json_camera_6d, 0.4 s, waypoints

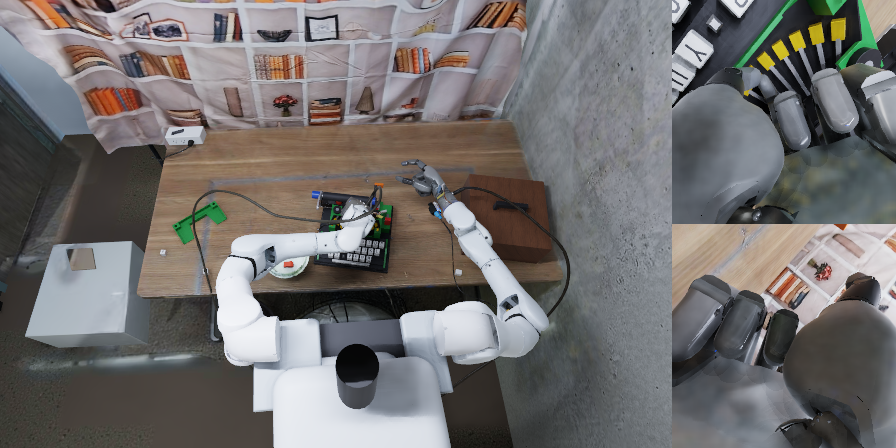R 226 -172 1394, -93 -10 37, -34 62 -70, 70, tips -56 -125 235, -57 -211 235, -14 -138 140, 5 -143 133, 20 -150 124. L 71 20 1440, -31 61 73, -7 -78 62, 0, tips -57 163 213, -58 169 213, -32 150 130, -9 154 129, 2 168 111. Camera 1332, -1 -47 -88
{"right": {"position": [0.226, -0.172, 1.394], "rotation": [0.160, 0.777, 0.609, -0.342, 0.622, -0.704], "gripper": 0.070, "thumb": [-0.056, -0.125, 0.235], "index": [-0.057, -0.211, 0.235], "middle": [-0.014, -0.138, 0.140], "ring": [0.005, -0.143, 0.133], "little": [0.020, -0.150, 0.124]}, "left": {"position": [0.071, 0.020, 1.440], "rotation": [-0.946, -0.143, -0.289, -0.072, -0.781, 0.621], "gripper": 0.000, "thumb": [-0.057, 0.163, 0.213], "index": [-0.058, 0.169, 0.213], "middle": [-0.032, 0.150, 0.130], "ring": [-0.009, 0.154, 0.129], "little": [0.002, 0.168, 0.111]}}

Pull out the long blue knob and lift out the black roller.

{"right": {"position": [0.213, -0.160, 1.384], "rotation": [0.331, 0.752, 0.570, -0.323, 0.658, -0.680], "gripper": 0.059, "thumb": [-0.054, -0.129, 0.235], "index": [-0.055, -0.206, 0.235], "middle": [-0.014, -0.138, 0.140], "ring": [0.005, -0.143, 0.133], "little": [0.020, -0.150, 0.124]}, "left": {"position": [0.064, -0.005, 1.399], "rotation": [-0.946, -0.145, -0.289, -0.071, -0.778, 0.625], "gripper": 0.016, "thumb": [-0.060, 0.159, 0.216], "index": [-0.059, 0.173, 0.216], "middle": [-0.032, 0.150, 0.130], "ring": [-0.009, 0.154, 0.129], "little": [0.002, 0.168, 0.111]}}
